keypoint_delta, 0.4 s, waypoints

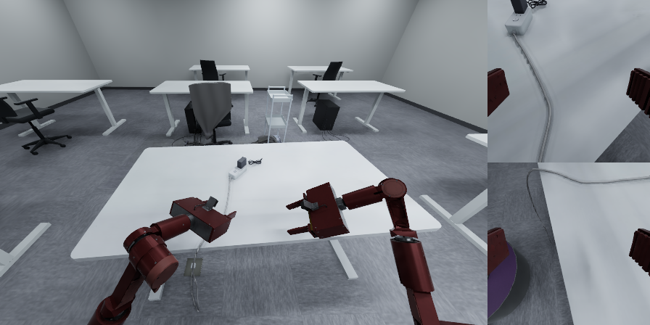R 171 503 343, -76 64 13, 17 0 99, 92. L -73 495 378, 45 56 69, 84 0 -54, 92. Base. Camera 639, 1 60 80, 100 -1 0

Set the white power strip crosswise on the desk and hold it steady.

R500500500500500500500500500 L500500500 B520502500
